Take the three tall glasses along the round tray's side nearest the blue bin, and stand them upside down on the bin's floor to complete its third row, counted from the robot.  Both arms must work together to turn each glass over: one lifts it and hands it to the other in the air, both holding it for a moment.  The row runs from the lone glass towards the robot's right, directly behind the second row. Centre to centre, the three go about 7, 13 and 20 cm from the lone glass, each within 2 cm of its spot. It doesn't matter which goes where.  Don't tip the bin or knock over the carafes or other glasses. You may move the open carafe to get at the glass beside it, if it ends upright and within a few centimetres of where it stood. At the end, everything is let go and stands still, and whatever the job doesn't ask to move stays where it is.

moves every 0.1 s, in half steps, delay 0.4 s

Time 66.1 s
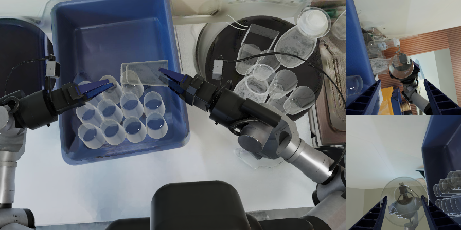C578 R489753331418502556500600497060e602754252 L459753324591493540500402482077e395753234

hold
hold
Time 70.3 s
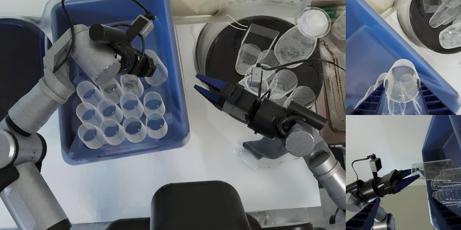C578 R513747323417502556500600498084e612753233 L483762341536588529578488439052e416712276

L498496502
L498496502
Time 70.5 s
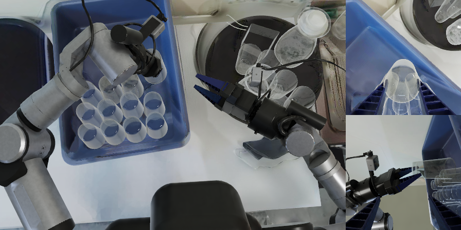C578 R513747323417502556500600498084e612753233 L484763341528591530577497436052e421710278

L498498502
hold
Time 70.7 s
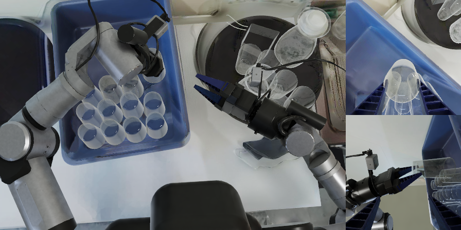C578 R513747323417502556500600498084e612753233 L485763342526591531577500436052e422711279

hold
hold
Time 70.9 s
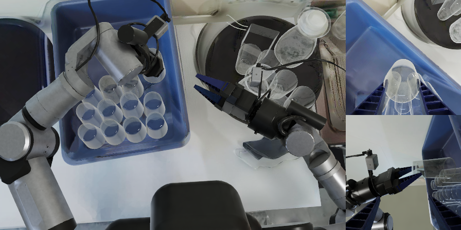C578 R513747323417502556500600498084e612753233 L485763342526591531577500436052e422711279

hold
L500520498
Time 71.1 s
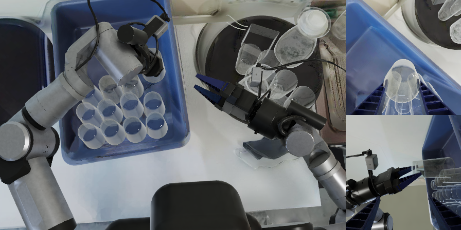C578 R513747323417502556500600498084e612753233 L485762342526591531577500436052e422711278

L499542496
L496568490
L496582488
L494588487
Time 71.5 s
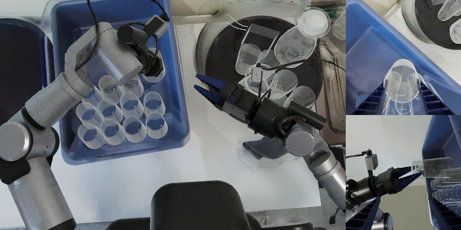C578 R513747323417502556500600498084e612753233 L485763342526591532577500436052e422711278

L495586485
L498578486
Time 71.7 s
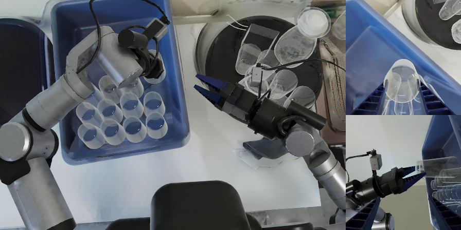C578 R513747323417502556500600498084e612753233 L485768342527591532577500436052e421714278

L500570486e494546491
L500554490e496540490
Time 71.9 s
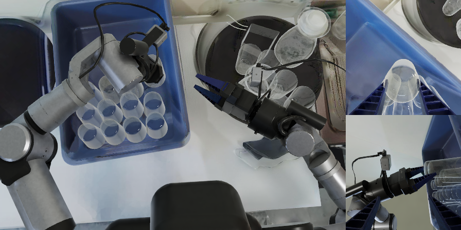C578 R513747323417502556500600498084e612753233 L484776341526591532577500436052e420718277

L502542489
L501526496
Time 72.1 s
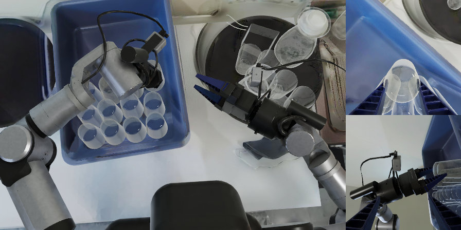C578 R513747323417502556500600498084e612753233 L483784340526591532577500436052e418722276

L501518496
L502510498500500500517
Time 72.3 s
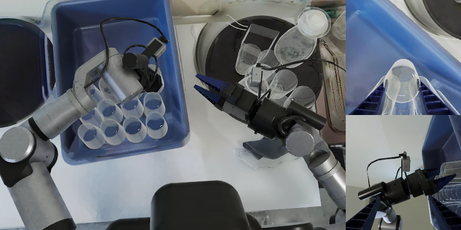C578 R513747323417502556500600498084e612753233 L483791339526591532577500436052e418726275

L502506498500500500517
L502504498500502500515
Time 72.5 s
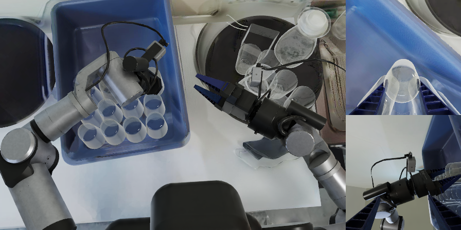C578 R513747323417502556500600498084e612753233 L483794339526591532577500436052e418728275

L501504496
L499504496
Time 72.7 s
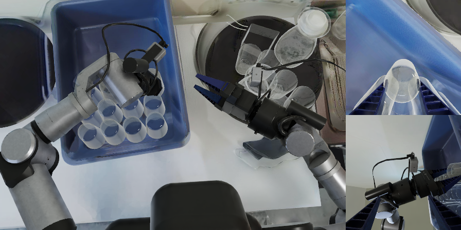C578 R513747323417502556500600498084e612753233 L483795338526591532577500436052e418729275

L500504498
hold
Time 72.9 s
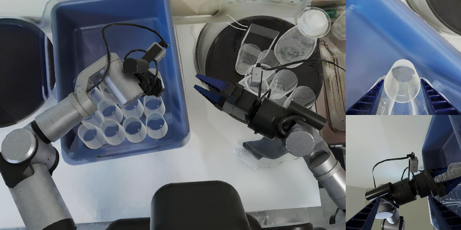C578 R513747323417502556500600498084e612753233 L483795339527591532577500436067e418729275

hold
hold
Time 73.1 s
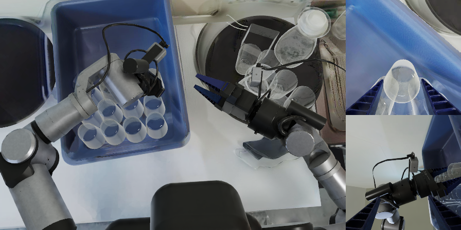C578 R513747323417502556500600498084e612753233 L483796338527591532577500436068e418729275

hold
L500484498
L500468498
L493430497
L484404490
L463400474
L444410454
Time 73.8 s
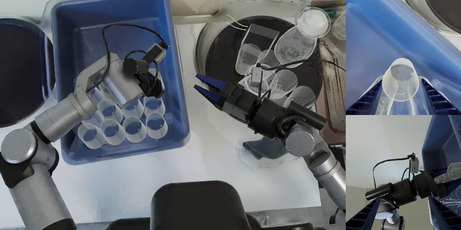C578 R513747323417502556500600498084e612753233 L483795338527591531576500436068e418728275

L435418448
L437424447e440472457
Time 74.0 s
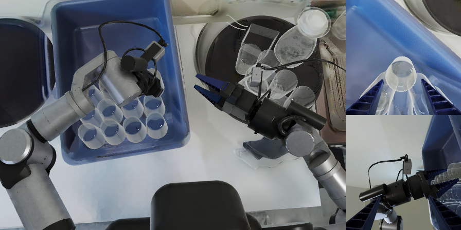C578 R513747323417502556500600498084e612753233 L482787336526591531577499436068e416725274

L455446461e460486466
L471466474
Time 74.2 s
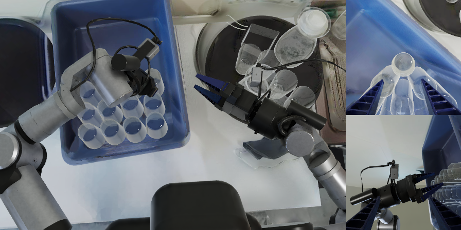C578 R513747323417502556500600498084e612753233 L477778333527591531577499436068e411720272

L488484488
L496494499
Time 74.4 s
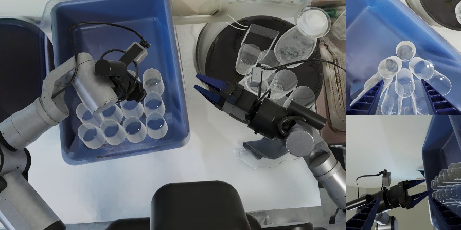C578 R513747323417502556500600498084e612753233 L471769327527591531577500436068e404716268

hold
hold
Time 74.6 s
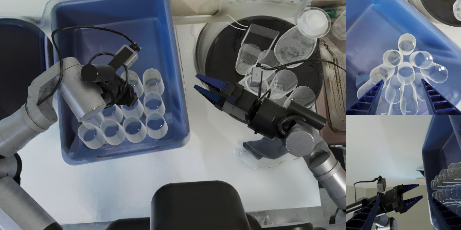C578 R513747323417502556500600498084e612753233 L466765324527591532577500436068e401715265

hold
hold
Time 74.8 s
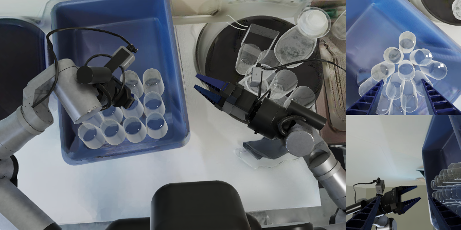C578 R513747323417502556500600498084e612753233 L465763323527591532577500436068e399714264

hold
hold
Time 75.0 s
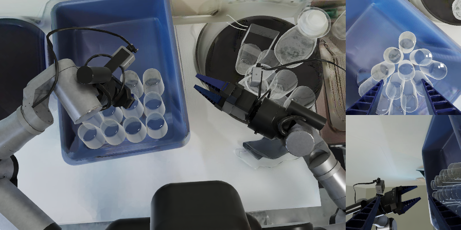C578 R513747323417502556500600498084e612753233 L465763323527591532577500436068e399714264

hold
hold
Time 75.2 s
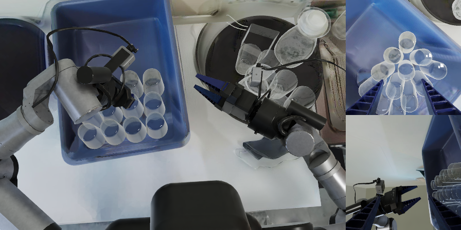C578 R513747323417502556500600498084e612753233 L465763323527591532577500436068e399714264

hold
hold
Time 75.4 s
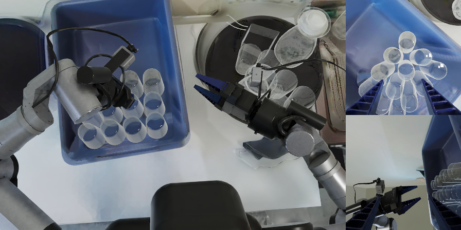C578 R513747323417502556500600498084e612753233 L465763323527591532577500436068e399714264

hold
hold
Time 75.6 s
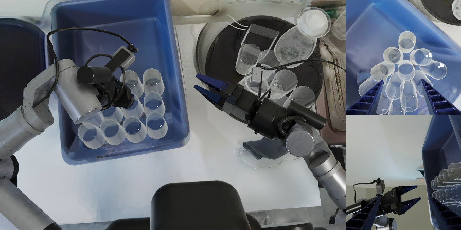C578 R513747323417502556500600498084e612753233 L465763323527591532577500436068e399714264

done
